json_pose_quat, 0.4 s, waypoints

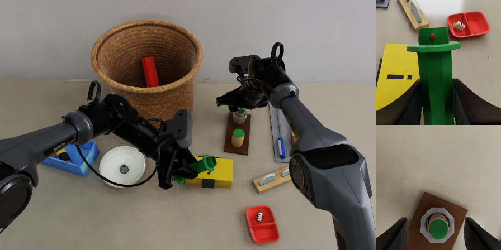R 578 -164 70, 38 9 -92, 22 -98 -1, 51. L 347 -30 118, -9 -71 -70, -99 2 11, 26. Camera -15 -27 723, 63 1 -78, 2 -100 0
{"right": {"position": [0.578, -0.164, 0.070], "rotation": [0.026, -0.974, -0.108, -0.198], "gripper": 0.051}, "left": {"position": [0.347, -0.030, 0.118], "rotation": [0.311, 0.660, -0.643, 0.232], "gripper": 0.026}}

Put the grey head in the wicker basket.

{"right": {"position": [0.579, -0.164, 0.035], "rotation": [0.026, -0.973, -0.108, -0.201], "gripper": 0.052}, "left": {"position": [0.346, -0.030, 0.118], "gripper": 0.000}}
